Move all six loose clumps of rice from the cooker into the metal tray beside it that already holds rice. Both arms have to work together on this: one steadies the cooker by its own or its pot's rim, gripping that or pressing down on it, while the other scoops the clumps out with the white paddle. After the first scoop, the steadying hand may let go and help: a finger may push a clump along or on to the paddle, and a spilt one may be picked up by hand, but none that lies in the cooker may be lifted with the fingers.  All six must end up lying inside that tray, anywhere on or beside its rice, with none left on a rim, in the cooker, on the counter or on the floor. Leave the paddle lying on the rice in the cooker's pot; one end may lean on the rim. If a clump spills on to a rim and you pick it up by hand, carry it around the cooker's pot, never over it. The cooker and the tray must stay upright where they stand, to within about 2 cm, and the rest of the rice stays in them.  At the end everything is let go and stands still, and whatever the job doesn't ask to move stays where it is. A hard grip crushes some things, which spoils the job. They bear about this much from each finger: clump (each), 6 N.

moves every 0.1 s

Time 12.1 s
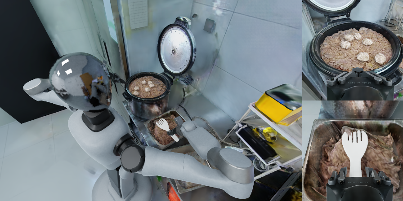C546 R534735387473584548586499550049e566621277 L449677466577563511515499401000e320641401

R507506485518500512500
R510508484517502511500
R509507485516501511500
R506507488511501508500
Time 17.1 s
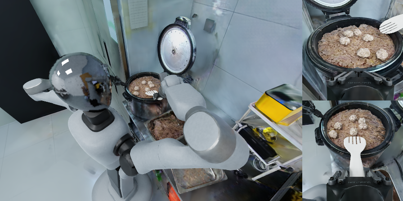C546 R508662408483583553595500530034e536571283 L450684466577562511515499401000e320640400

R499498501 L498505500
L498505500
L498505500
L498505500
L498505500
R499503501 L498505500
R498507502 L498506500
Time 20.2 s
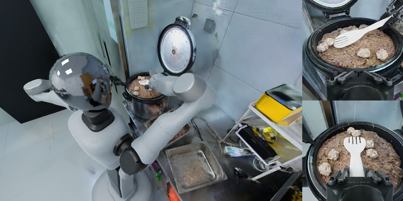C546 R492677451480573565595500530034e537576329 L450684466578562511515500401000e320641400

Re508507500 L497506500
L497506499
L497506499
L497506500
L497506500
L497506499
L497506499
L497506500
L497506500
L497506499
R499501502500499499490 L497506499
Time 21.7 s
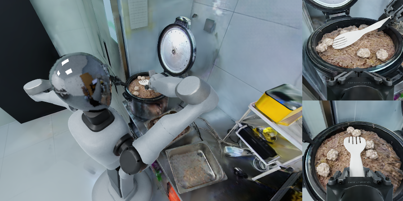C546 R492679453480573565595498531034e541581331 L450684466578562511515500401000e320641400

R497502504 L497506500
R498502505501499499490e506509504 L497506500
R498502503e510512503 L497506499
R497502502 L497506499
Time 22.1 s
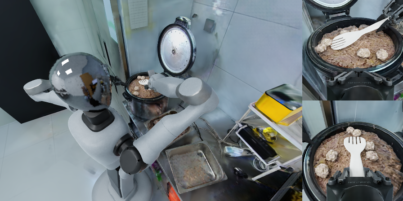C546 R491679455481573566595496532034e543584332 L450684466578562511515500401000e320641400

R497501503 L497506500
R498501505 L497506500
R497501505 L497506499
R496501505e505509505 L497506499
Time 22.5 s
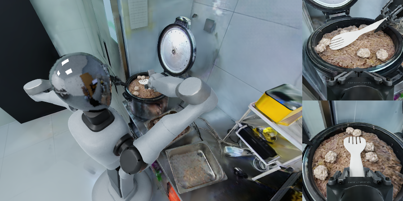C546 R492680456481573566595496531034e543584334 L450684466578562511515500401000e320641400

R495501504e506511505 L497506500
R500500500500500500490 L497506500
R500500500 L497506499
L497506499
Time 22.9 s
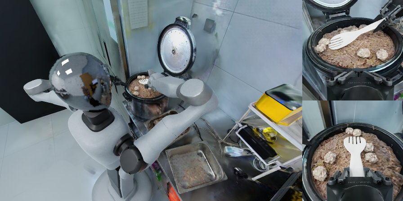C546 R492680457482573566595496531034e545587334 L450684466578562511515500401000e320641400

L497506500
R497499501498503507490 L497506500
R496499502495506514490 L497506499
R499500502499501503490 L497506499
R501502503504495489490 L497506500
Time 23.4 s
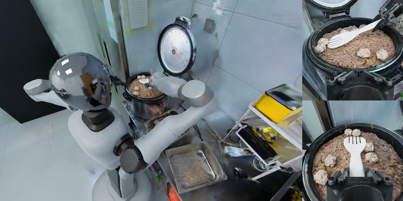C546 R492679458480573565596501529034e546588335 L450684466578562511515500401000e320641400

R499501501505493484490 L497506500
R499500500505493484490 L497506499
R498498500500498497490e502503501 L497506499
R496499499495504511490e512513499 L497506500
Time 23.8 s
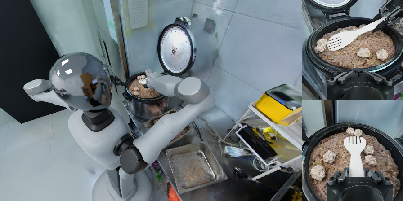C546 R491679459484573566594490534034e543586336 L450684466578562511515500401000e320641400

R499498501497504510490 L497506500
R500499501499501503490 L497506499
L497506499
L497506500
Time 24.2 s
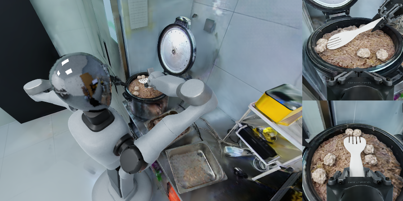C546 R491679459482574565595495531034e545588336 L450684466578562511515500401000e320641400

L497506500
R498501500 L497506499
L497506499
L497506500
L497506500
L497506499
R499501501 L497506499
R498502502 L497506500
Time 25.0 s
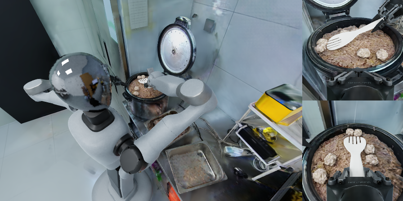C546 R491679459481574565595496532034e545589336 L450684466578562511515500401000e320641400

R498503503501501501490 L497506500
R498502503 L497506499
R497502502 L497506499
R496501503 L497506500
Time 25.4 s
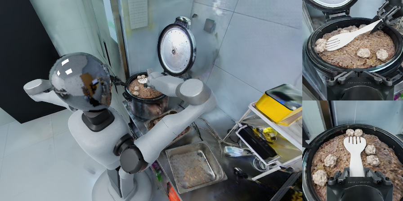C546 R490680460481573565595497531034e545589337 L450684466578562511515500401000e320641400

R497501504 L497506500
R499500503 L497506499
R500500500 L497506499
L497506500
L497506500
L497506499
R498499501498503507490 L497506499
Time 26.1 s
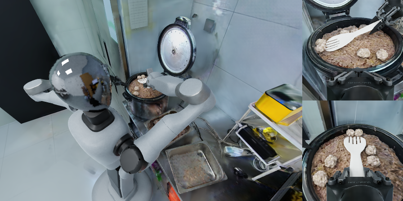C546 R489680460481573565595498530034e545590338 L450684466578562511515500401000e320641400

R497498502495506514490 L497506500
R499500504499501503490 L497506500
R502501505504495489490 L497506499
R501500505506493483490 L497506499
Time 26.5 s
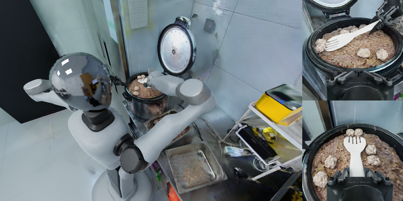C546 R489680461482574565595496531034e545590338 L450684466578562511515500401000e320641400

R500499505506493483490 L497506500
R498498504501499497490e500503503 L497506500
R496497503496505511490e510513500 L497506499
R497498503497504510490 L497506499
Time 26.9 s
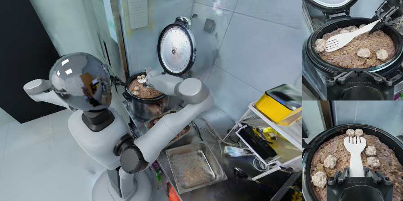C546 R489680461483574565595494531034e544590339 L450684466578562511515500401000e320641400

R499498503 L497506500
R500498502 L497506500
R500498502 L497506499
R499499503 L497506499
R499499503 L497506500
R500498502 L497506500
R500498502 L497506499
R499500504 L497506499
R499501506502499500490 L497506500
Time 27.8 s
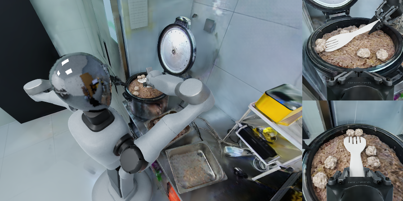C546 R489680462482574565595496531034e545591339 L450684466578562511515500401000e320641400

R498501506 L497506500
R499501504 L497506499
R499501505 L497506499
R500501504 L497506500
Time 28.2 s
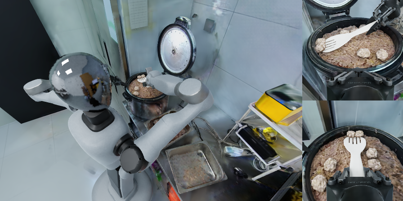C546 R488680464481573565595496531034e545592341 L450684466578562511515500401000e320641400

R499499503498503507490 L497506500
R498498503496506514490 L497506499
R502499504500502502490 L497506499
R504500505504496488490 L497506500
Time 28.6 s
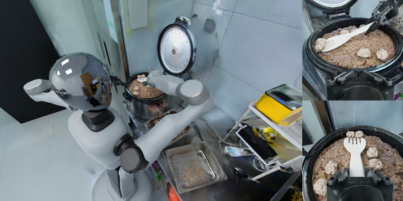C546 R488681465479573565596502529034e546594341 L450684466578562511515500401000e320641400

R500500500500500500490 L497506500
R500500500500500500490 L497506499
R505500503501499496490 L497506499
R500500501501499497490 L497506500
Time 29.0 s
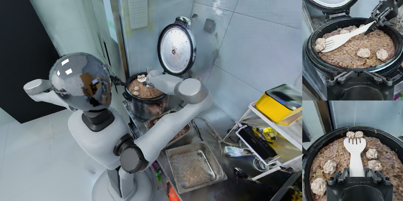C546 R488681465480573565595499530034e545593342 L450684466578562511515500401000e320641400

L497506500
L497506499
L497506499
L497506500
R503502501501500500490 L497506500
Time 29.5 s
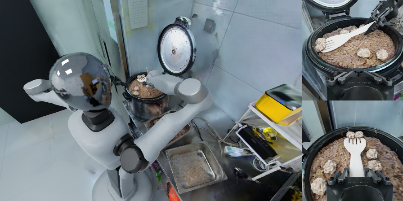C546 R488681465480573566595498530034e545593342 L450684466578562511515500401000e320641400

R504504502503500500490 L497506499
R505507504504500500490 L497506499
R505509504505499500490 L497506500
R505508503504500500490e512517499 L497506500
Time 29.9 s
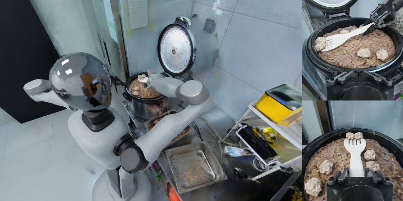C546 R490683467481569570595496531034e547596342 L450684466578562511515500401000e320641400

R504507502503500500490e512518499 L497506499
R500505499 L497506499
R499504497501500501490 L497506500
R500500495504500504490 L497506500
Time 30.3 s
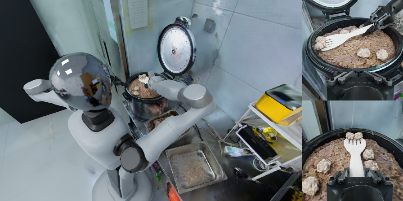C546 R490684467480566573595496531034e551600340 L450684466578562511515500401000e320641400

R500497494507501506490e519520486 L497506499
R502497491508501507490e522523481 L497506499
R499495488509500507490 L497506500
R504494482510499505490 L497506500
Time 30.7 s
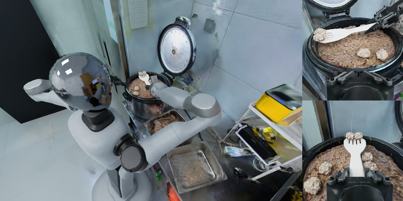C546 R492680464475553581596499530034e558607332 L450684466578562511515500401000e320641400

R508495477510499504490 L497506499
R518499461506498503490 L497506499
R525500449502497502490 L497506500
R532499443501497501490 L497506500
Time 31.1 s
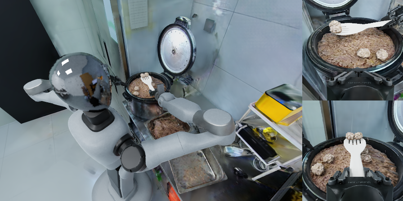C546 R500679448470545584594500533034e565611312 L450684466578562511515500401000e320641400

R533498441501497501490 L497506499
R534499441501497501490e505517418 L497506499
R534499441501497501490e498522417 L497506500
R536500443501497501490 L497506500
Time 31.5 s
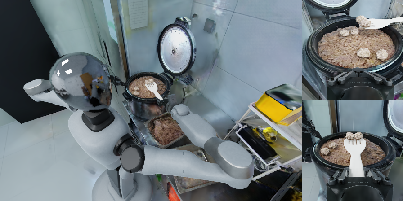C546 R513679424465544583592500539034e565617280 L450684466578562511515500401000e320641400

R538500444501497501490 L497506499
R542501446500497501490 L497506499
R544502447500497501490 L497506500
R548502449500497501490 L497506500
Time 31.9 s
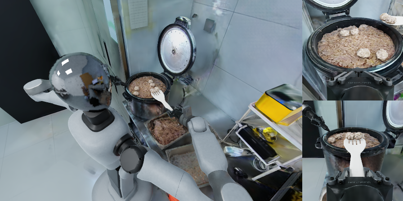C546 R527680401458543580588500547034e557628253 L450684466578562511515500401000e320641400

R548503449500497501490 L497506499
R547505452500498500490 L497506499
R545507454500498500490 L497506500
R536517464499498499490 L497506500
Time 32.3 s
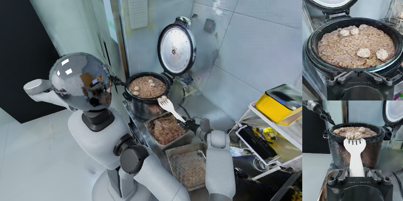C546 R544683381453544577585500552034e548637240 L450684466578562511515500401000e320641400

R530528472498500498490 L497506499
R517541481496500498490 L497506499
R511549488495500498490 L497506500
R506552491494499498490 L497506500
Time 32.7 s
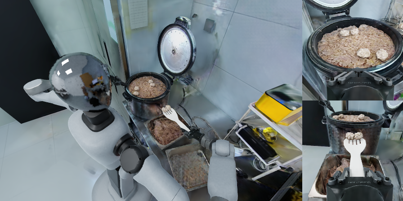C546 R551699374454549574585499553034e548638240 L450684466578562511515500401000e320641400

R506553491494500498490 L497506499
R505546492494500498490 L497506499
R503540493495500499490 L497506500
R502526497497500499490 L497506500
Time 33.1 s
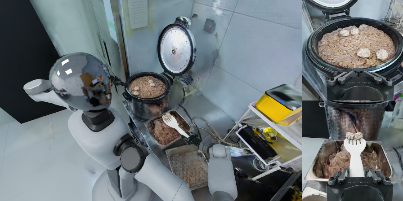C546 R552716372456555571585500553034e552635245 L450684466578562511515500401000e320641400

R501519496 L497506499
R501508499 L497506499
R501504499 L497506500
L497506500
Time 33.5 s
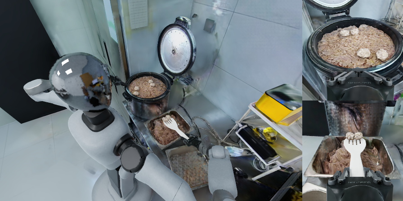C546 R553719371456556570585500553034e553635246 L450684466578562511515500401000e320641400

L497506499
L497506499
L497506500
L497506500
L497506499
R501502502497498498490 L497506499
R502504503494497496490 L497506500
R504506508489495492490 L497506500
R504508513486493489490 L497506499
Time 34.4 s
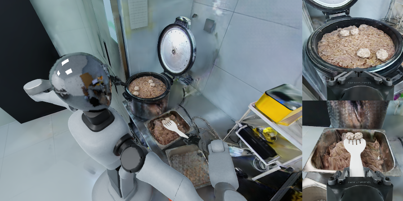C546 R554722372457565562583501556034e556632251 L450684466578562511515500401000e320641400

R503499518485491487490 L497506499
R503493518485491487490 L497506500
R503479519486490486490 L497506500
R502472518486490486490 L497506499
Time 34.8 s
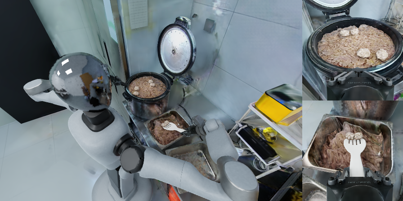C546 R555719378465586537574501567034e563618269 L450684466578562511515500401000e320641400

R505468515487491486490 L497506499
R508471508488491486490 L497506500
R509472503491494489490 L497506500
R507472500494496492490 L497506499
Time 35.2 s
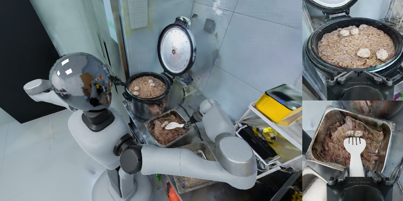C546 R557709381476595521567501574034e563606282 L450684466578562511515500401000e320641400

R506474498497498495490 L497506499
R505475497499500497490 L497506500
R504473498503502502490 L497506500
R502470499506503506490 L497506499
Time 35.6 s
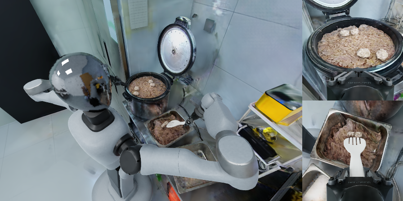C546 R558697380477595520567501574034e560602279 L450684466578562511515500401000e320641400

R501465498510504510490 L497506499
R500461497513505512490 L497506500
R500460495516507514490 L497506500
R498461494517508515490 L497506499
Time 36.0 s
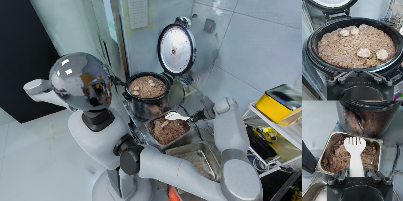C546 R557682378462584540573500569034e558610264 L450684466578562511515500401000e320641400

R495464496517508514490 L497506499
R490466500516508514490 L497506500
R481474512512508510490 L497506500
R475481523508509506490 L497506499
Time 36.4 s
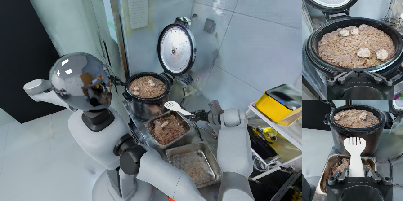C546 R552670382456567560581500558034e555619253 L450684466578562511515500401000e320641400

R463489536503508502490 L497506499
R459495545499508500490 L497506500
R453499549496507498490 L497506500
R454501551496508497490 L497506499
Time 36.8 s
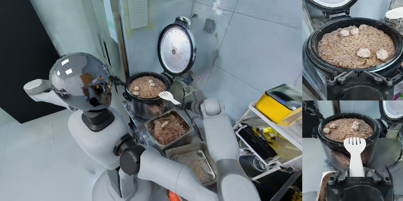C546 R538667402466567566589501545034e557611262 L450684466578562511515500401000e320641400

R454502550496508497490 L497506499
R455504548495508498490e499452558 L497506500
R464504536496506498490e492453550 L497506500
R475505524496505497490 L497506499
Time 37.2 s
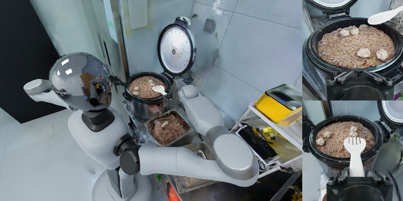C546 R524668418474570567594501535034e558597280 L450684466578562511515500401000e320641400

R485504514497503498490 L497506499
R489502508499501498490e488477517 L497506500
R495502503e490483508 L497506500
R500501499 L497506499
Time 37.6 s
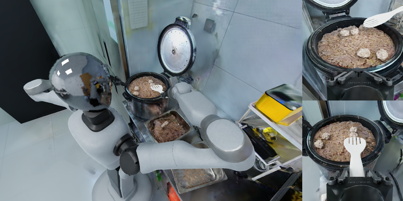C546 R520669423478572566595500531034e554589288 L450684466578562511515500401000e320641400

L497506499
L497506500
L497506500
L497506499
L497506499
L497506500
R499503501 L497506500
R498507501 L497506499
R497515503e495491511 L497506499
